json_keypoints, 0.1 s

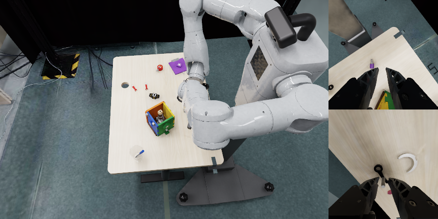R 178 -262 26, -10 -24 -97, 92 -40 0, 27. L 226 27 119, -20 15 -97, 57 82 1, 17. Camera 428 470 1071, -4 -50 -86, -100 9 0
{"right": {"points": [189.9, -233.7, 141.9, 156.1, -252.6, 25.9, 199.1, -271.4, 25.9]}, "left": {"points": [250.1, 9.2, 235.1, 236.5, 42.8, 119.1, 214.9, 12.1, 118.8]}}

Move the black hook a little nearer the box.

{"right": {"points": [188.6, -235.4, 136.8, 155.4, -254.7, 20.8, 197.5, -273.0, 20.8]}, "left": {"points": [250.1, 9.3, 235.1, 236.3, 42.8, 119.1, 215.0, 12.4, 118.8]}}
